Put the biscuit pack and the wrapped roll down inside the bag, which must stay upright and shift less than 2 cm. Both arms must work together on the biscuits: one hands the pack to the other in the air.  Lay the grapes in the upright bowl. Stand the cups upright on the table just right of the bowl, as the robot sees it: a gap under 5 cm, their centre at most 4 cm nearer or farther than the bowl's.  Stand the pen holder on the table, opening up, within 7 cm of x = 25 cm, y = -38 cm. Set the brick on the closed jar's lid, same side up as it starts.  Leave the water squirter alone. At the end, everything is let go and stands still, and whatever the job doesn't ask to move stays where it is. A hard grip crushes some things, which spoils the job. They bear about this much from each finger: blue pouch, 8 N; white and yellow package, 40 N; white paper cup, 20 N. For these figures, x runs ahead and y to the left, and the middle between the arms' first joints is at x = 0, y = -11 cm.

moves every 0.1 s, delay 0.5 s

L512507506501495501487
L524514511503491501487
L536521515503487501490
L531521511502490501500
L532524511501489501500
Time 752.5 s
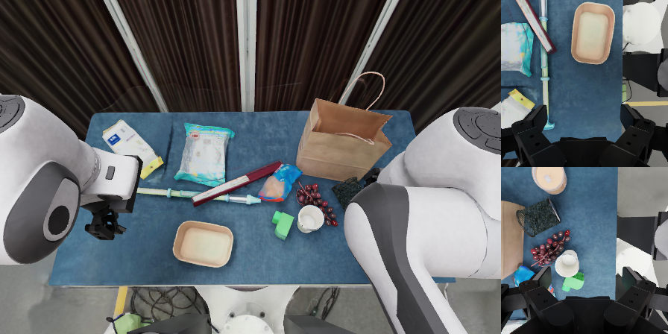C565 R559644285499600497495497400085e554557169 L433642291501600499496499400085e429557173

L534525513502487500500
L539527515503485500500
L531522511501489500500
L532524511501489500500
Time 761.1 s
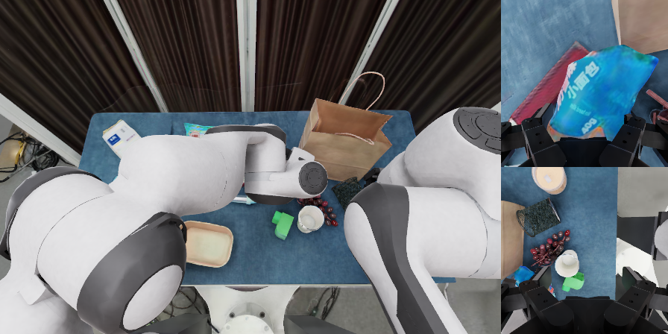C565 R559644285499600497495497400085e554557169 L519712332486593533590526465072e455576264

hold
L502480496499499499500
L505460492497498498500
L504461493498498498500
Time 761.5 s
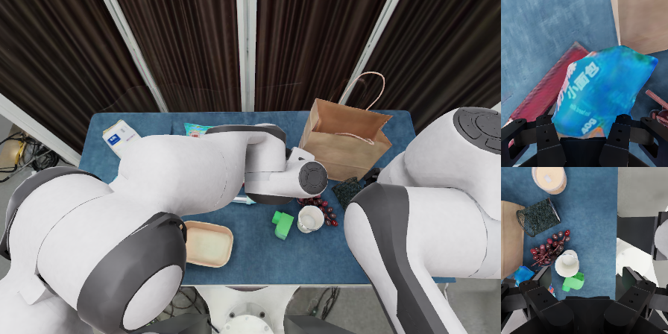C565 R559644285499600497495497400085e554557169 L519712332486593533590525465049e455576264

L500468495
L493481493
L490492491499500503500
L490497490499500503500
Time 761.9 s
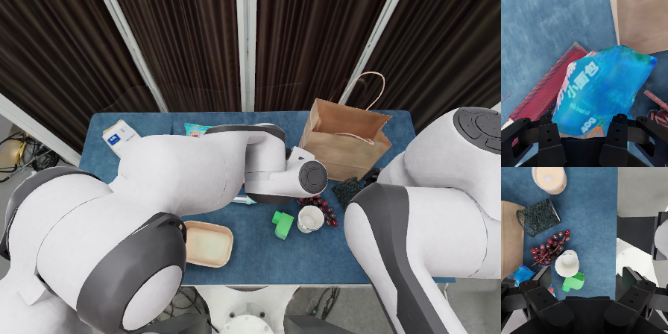C565 R559644285499600497495497400085e554557169 L520711331487594532591524465046e455576263

L491497491499500503500
L493495493
L496494496
L498495499
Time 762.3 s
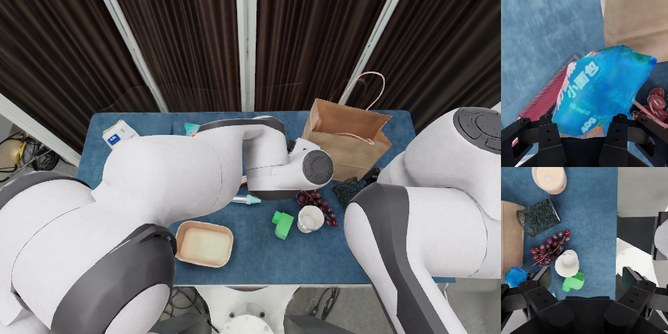C565 R559644285499600497495497400085e554557169 L523703332490594531592521466046e454572260

L499497500
hold
hold
L501502501
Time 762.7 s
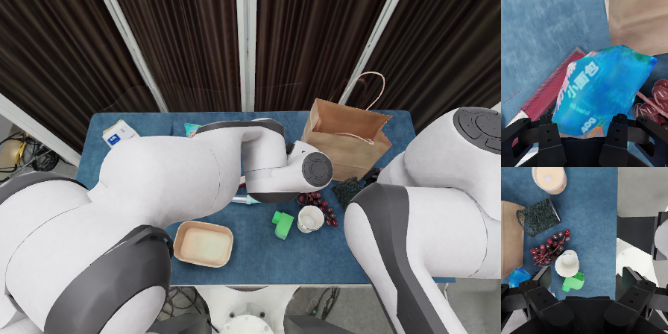C565 R559644285499600497495497400085e554557169 L521703330488595530591523466046e453571260

L501502501
L501502501
L501502501
L501502501
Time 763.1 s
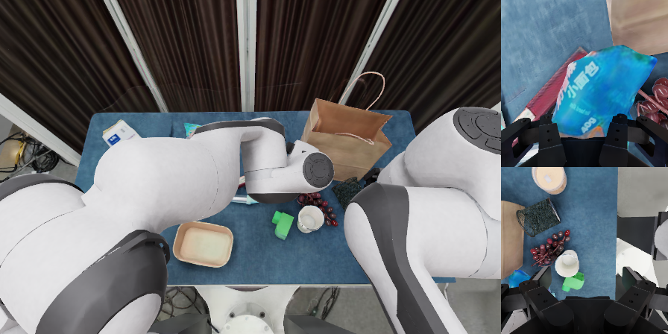C565 R559644285499600497495497400085e554557169 L520701330487594531591523466046e452570258

L501502501
L501502501
R500500500500500500491 L499492499495495495500
R500500500500500500491 L496482498490490491500
R500500500500500500494 L491473499487486489500
L486466501486485488500
L482464499485484489500
L480464496485484490500
R500500500500477501500 L480466494484484491500
R500500500500453501500 L480468493484484492500
R500500500501435502500 L480469494483483493500
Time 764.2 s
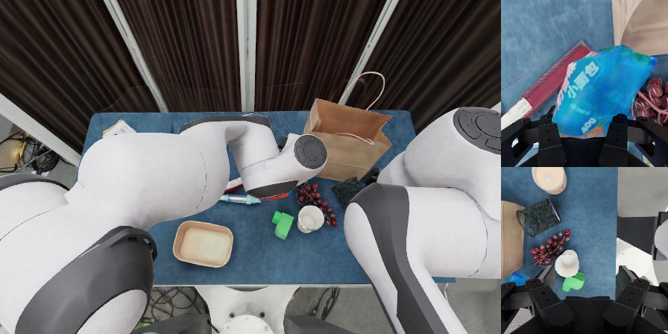C565 R559644285499600497495497400076e554557169 L520698329493598518596512474046e449569258

R500500500501427503500 L480469496482483494500
R499500500501424503500 L481468498482484494500
R499499500501422503500 L482468500481484495500
R486495507502438504500 L483468500481484496500
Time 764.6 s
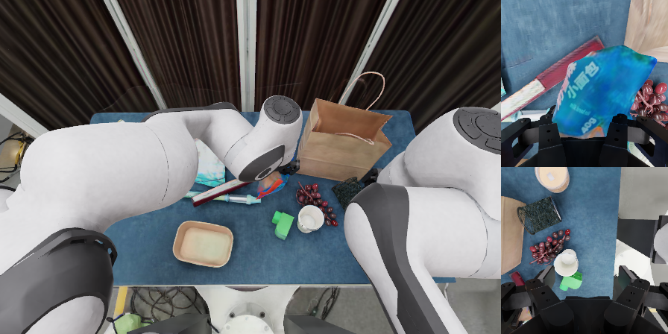C565 R559644285499600497500497400076e554557169 L515689329502600502599498489046e442565256

R474491514503454505500 L483469500481484496500
R476491513503472504500 L489477501486488497500
R471491518503477505500 L489478502486488498500
R467493522503478506500 L488477501484487499500
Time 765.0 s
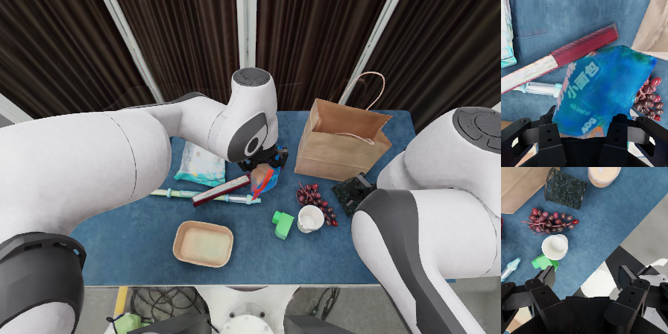C565 R559644286499600497571498430076e564557170 L507680327512598482599490511046e436563254

R473496519502483506500 L491482502486489500500
R469495522502483506500 L489481505485488500500
R466494524503481507500 L487480505482486501500
R471495521502484506500 L490485505485488501500
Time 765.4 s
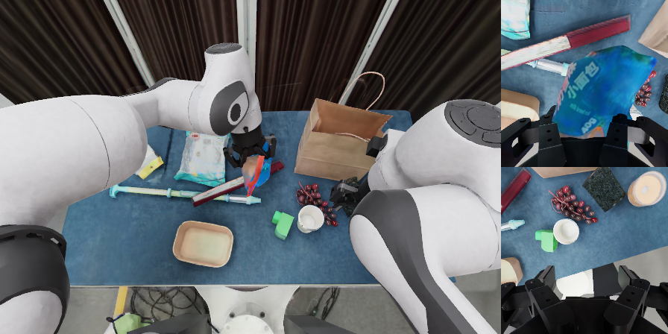C565 R553642288496600499595503469076e571558172 L502672326519592466596489526046e433563254

R468495522503483506500 L487484507484488501500
R465494524503481506500 L486482506481487502500
R472496521503485505500 L489485506484489502500
R469495523503483506500 L487483507483488503500
